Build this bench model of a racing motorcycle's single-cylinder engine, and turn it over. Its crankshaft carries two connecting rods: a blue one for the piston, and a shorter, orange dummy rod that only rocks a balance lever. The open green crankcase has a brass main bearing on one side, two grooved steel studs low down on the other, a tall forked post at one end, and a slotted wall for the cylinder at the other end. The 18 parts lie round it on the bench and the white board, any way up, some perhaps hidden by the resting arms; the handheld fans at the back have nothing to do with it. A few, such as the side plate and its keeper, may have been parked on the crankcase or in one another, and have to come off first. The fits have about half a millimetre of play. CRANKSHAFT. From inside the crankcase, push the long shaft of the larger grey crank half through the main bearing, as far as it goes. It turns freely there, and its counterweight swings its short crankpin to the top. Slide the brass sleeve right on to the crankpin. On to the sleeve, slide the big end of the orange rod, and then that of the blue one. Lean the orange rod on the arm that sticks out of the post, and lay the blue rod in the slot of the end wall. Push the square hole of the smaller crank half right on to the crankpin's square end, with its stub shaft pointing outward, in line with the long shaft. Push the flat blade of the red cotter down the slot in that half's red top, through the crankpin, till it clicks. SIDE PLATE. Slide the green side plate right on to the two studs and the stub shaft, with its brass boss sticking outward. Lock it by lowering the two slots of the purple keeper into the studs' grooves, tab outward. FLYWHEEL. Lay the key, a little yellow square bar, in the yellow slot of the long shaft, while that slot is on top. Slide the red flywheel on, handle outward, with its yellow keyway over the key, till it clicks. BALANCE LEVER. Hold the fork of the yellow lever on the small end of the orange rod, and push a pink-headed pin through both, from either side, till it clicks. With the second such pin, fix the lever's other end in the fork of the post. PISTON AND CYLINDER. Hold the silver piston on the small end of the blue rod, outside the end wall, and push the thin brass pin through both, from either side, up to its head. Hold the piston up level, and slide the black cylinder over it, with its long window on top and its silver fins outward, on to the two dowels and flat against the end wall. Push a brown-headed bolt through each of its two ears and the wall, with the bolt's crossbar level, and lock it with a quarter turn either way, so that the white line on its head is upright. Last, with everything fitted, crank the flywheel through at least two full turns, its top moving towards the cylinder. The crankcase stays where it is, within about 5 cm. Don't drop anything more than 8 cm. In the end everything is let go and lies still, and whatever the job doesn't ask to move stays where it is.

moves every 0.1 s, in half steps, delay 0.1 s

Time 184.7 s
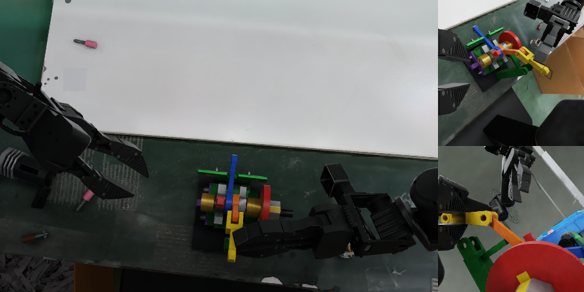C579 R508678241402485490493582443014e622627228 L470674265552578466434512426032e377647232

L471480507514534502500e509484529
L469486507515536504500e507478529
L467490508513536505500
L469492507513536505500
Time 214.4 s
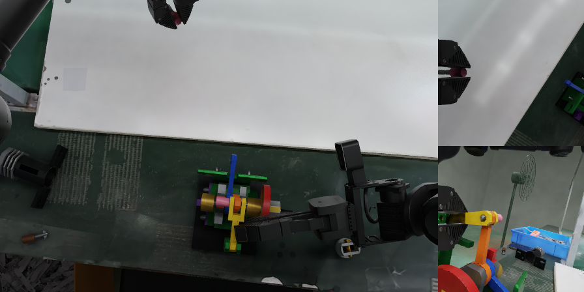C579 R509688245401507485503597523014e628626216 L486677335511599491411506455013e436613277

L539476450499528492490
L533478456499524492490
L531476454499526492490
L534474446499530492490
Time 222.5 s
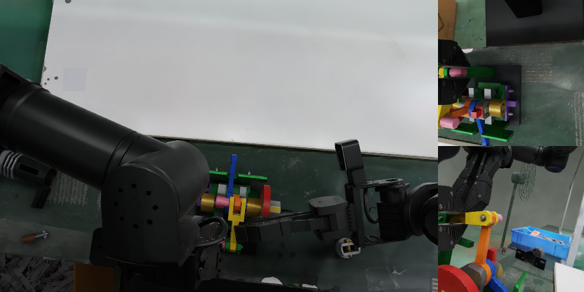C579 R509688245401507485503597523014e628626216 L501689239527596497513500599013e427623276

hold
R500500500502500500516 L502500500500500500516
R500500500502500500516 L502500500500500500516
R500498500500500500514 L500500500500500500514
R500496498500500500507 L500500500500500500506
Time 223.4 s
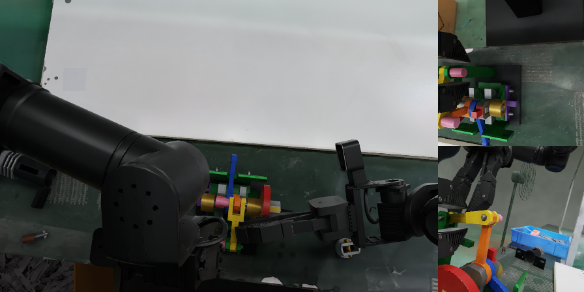C579 R509688245401507486504597524029e628626215 L501689239527596497513500599028e427623276

R508498501 L498490500
R519498504 L494480501
R531500507 L492470503
R537500508 L490466503
R545500509 L489458505
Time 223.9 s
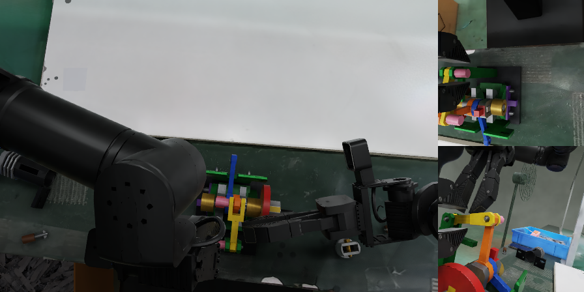C579 R514687245401507485503597524029e629626213 L500685239527596496512501599028e426620276

R549500509 L487454507
R549508503510508495530 L492464537
R544518495517514490530 L497476565
R525512491511512493524 L499488550
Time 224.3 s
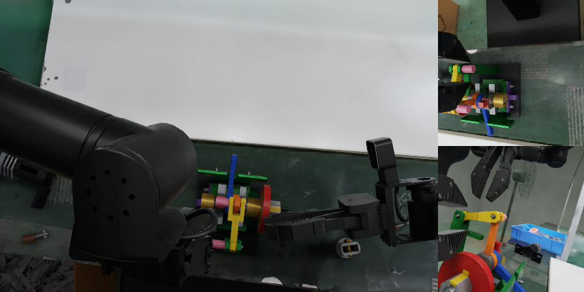C579 R523688246401510488507596529042e631625205 L498678244526596496513500599028e424615275

R519510490511512493510 L495494547
R523514487515514490500 L490496559
R527516485517516490500 L490494572
R526518483517516490500 L472490559e462470486
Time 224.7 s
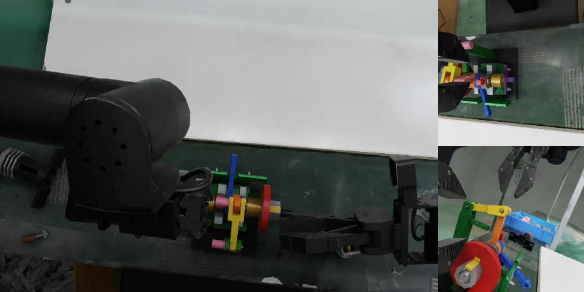C579 R528691244402518499516591538058e632624191 L496677255526596497513500599028e420616274

R526518483517516490500 L453488549e432434469
R524518483515516490500 L441478551e421428460
R524518483515516490500 L429478534e417448455
R526518481517516490500e487480437 L421478515
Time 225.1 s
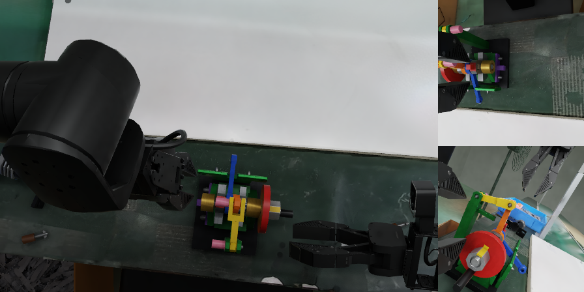C579 R533695241404525512527584547059e631624175 L488675264527596495512501599028e410610270

R526518483517516490500e486478445 L428482502
R526522479515514488500 L439488478
R526522481515516488500 L445490458
R526520481515516490500 L453492453e448470445
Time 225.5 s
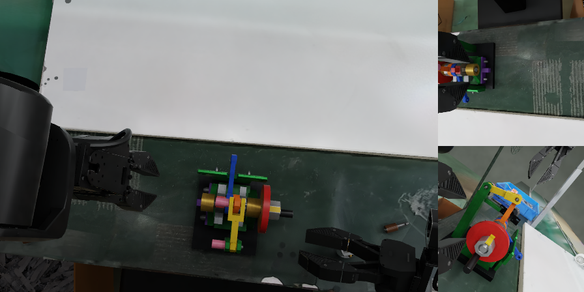C579 R539699239408530525539574554059e628621163 L475672262527596496512501599028e395606260

R526518481515516490500 L460494448e454462445
R526520481515516490500 L461496440
R526520481515516490500 L465498439
R534526478519518488500 L480498468
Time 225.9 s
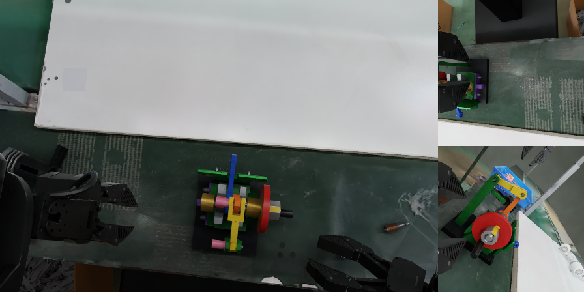C579 R544702236414533539550564559059e623619152 L467671250527596496513501599028e387601251

R540530476525522485500 L493500493
R542532475525524485500 Le499484490
R542532475525524485500e456522448 Le497482488
R542532477526524483500e448532445
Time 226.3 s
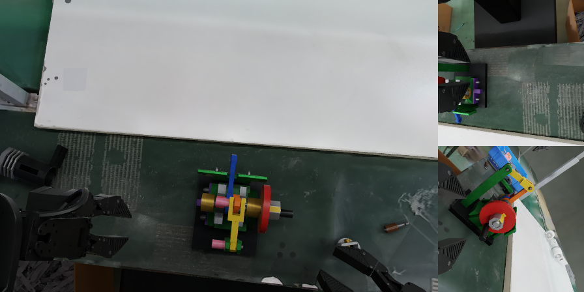C579 R552707231424533556565546561059e615621141 L465671247527596496513500599028e385599247

R542534475525524485500
R542532477525526485500
R544532479526526483500
R542530479527524485500e389570444 Le499482488
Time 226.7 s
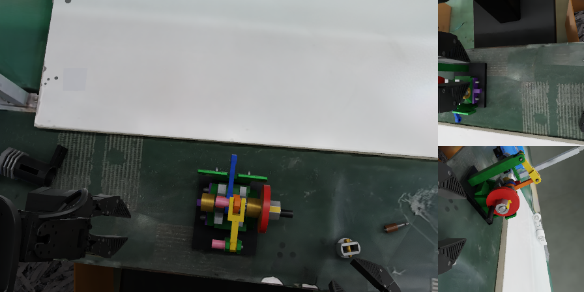C579 R560713227438528573579526556059e602629131 L465671247527596497513500599028e384598246

R542530479525524485500e385576456 Le499480488
R529520491517518490500
R523518493513514493500
R523514491515512490500e439548497
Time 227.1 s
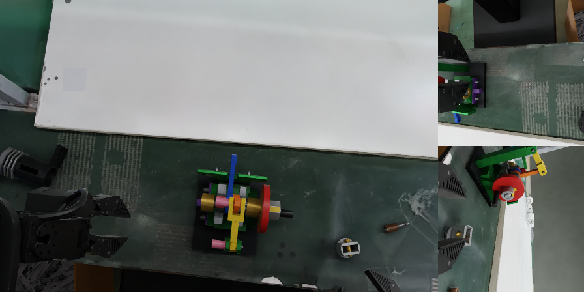C579 R567717223451521584587511548059e585641123 L465671247527596497513500599028e384596245

R523520487513512491500e436550499
R523514493511512493500 Le499484490
R516512502510508495500 Le499482488
R509510507508506495500
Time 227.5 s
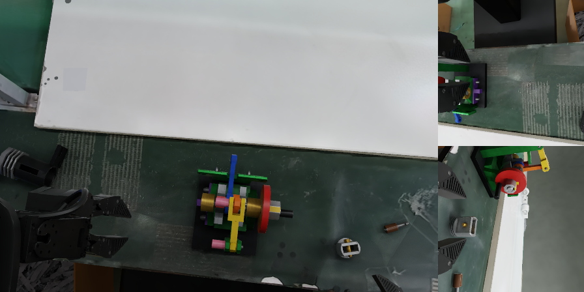C579 R570720221458516589591502542059e575649123 L465671247527596496513500599028e384596244

R505508511506506495500
R505508510506506497500
R505508510506506497500
R505510510506506497500
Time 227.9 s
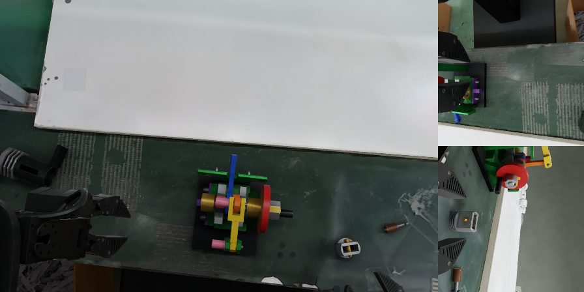C579 R571721223462513591592498539059e572653125 L465671247527596497512500599028e383595243

R503506508506504497500 Le501484490
R502504504 Le501486492
hold
hold
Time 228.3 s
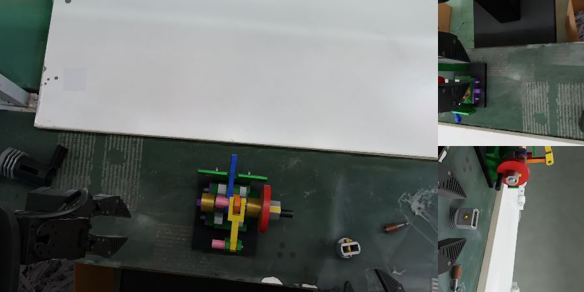C579 R572722224464511593593495537059e570657126 L465671247527596497513500599028e383593242

hold
hold
hold
hold
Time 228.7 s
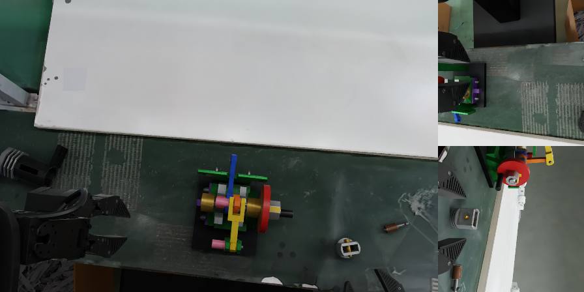C579 R572722224464511593593495537059e570657127 L465671247527596497512500599028e383593242

hold
R492504521494502503500
R484508540489504505500
R482502542490504505500
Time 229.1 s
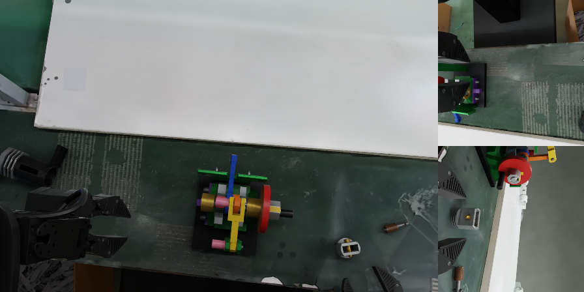C579 R571724227465513593593498536059e570656126 L465671247527596497513500599028e383593242

R490498523
R494500517e512498503
R494504519e515502504
R488504521
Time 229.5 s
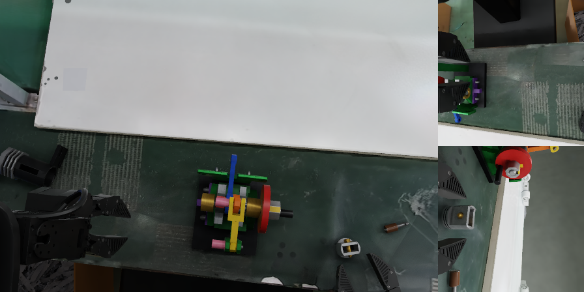C579 R569724232466516593594500534059e570656126 L465671247527596497513500599028e383593242

R490502519
R494500515
R495500513
R495500513
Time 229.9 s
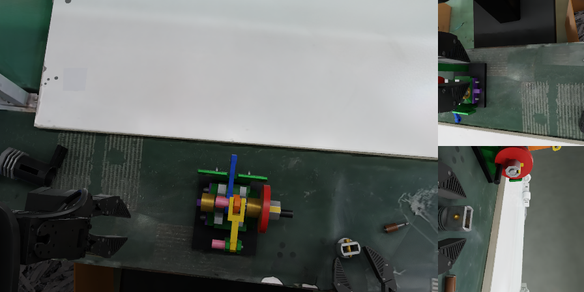C579 R567725235466516593594500535059e571657127 L465671247527596497513500599028e383593242

R495500513
R495500513
R497500508500500500460
R498500504500500500460
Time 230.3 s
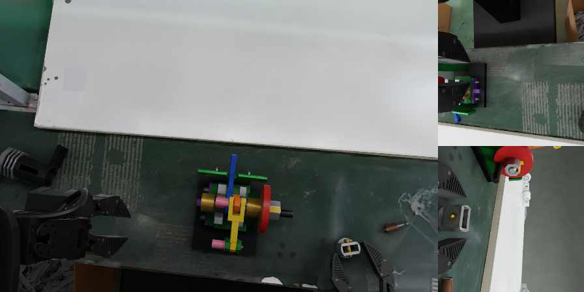C579 R567725237466516593594500535055e570658127 L465671247527596497513500599028e383593242

R498500502500500500460
R498500502500500500461
R500500502500500500461
R500500500500500500461
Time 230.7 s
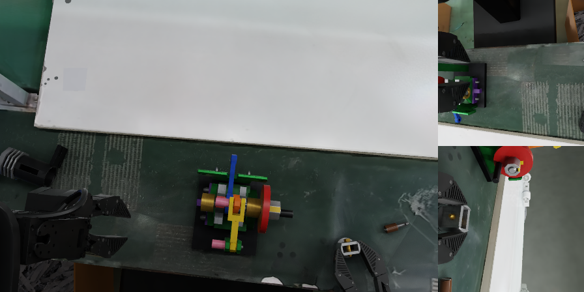C579 R567725238466516593594500535040e570657127 L465671247527596497513500599028e383593242

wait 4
R500480500 L504500504498494500500
R500460500 L509498507494488499500
R492446519503494494490 L513498511490480497495
R486444538505490487490 L517498512489476495495
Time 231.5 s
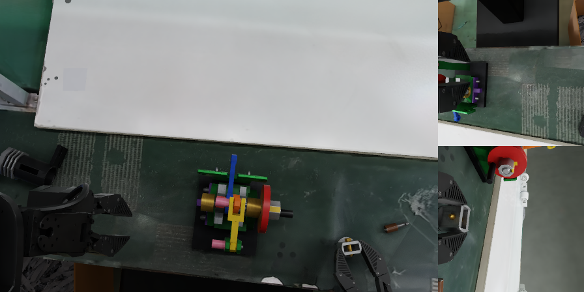C579 R566721239465516592594500535040e571655126 L466671248528596495507503600028e384592242

R490458533507492489490e530486501 L511500511494484497500
R488464536507490487490e535496506 L511500511494484497500
R477468547506484483490 L515498512489480495500
R478456559510484483490 L516498516489476495500
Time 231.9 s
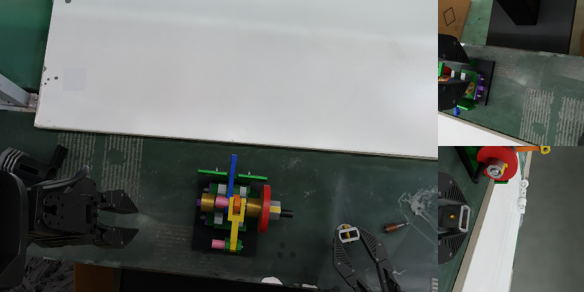C579 R563713246460517590590491542040e576653126 L469671250531595493494509599024e385592243

R480456560512484483490 L518498518489476495500e506488501
R478456561510484481490 L520500518488476497500
R478456561510484481490 L518500518490476497500
R478454561512484481490 L520500520490476497500
